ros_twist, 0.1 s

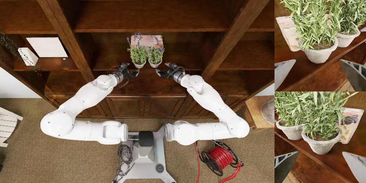R 458 -126 448, 76 53 -37, 58 -82 1, 86. L 459 79 454, 74 -55 -37, -60 -80 1, 86. Camera -187 41 1264, 49 1 -87, 0 -100 -1

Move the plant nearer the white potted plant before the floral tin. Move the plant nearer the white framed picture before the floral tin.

finished: true
